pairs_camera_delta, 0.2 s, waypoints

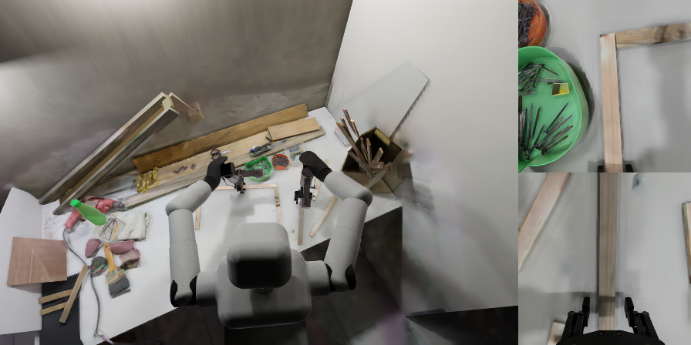R 224 152 1396, -2 72 69, -99 -10 8, 44. L -86 76 1457, 29 35 89, 4 92 -38, 28. Camera 1311, -2 -51 -86

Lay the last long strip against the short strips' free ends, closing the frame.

R: position x=+1 y=+4 z=+7 rotation rx=+0.0 ry=+0.1 rz=+0.0 grip=+1 | L: position x=-2 y=-4 z=-8 rotation rx=+0.0 ry=-0.2 rz=-0.4 grip=+6
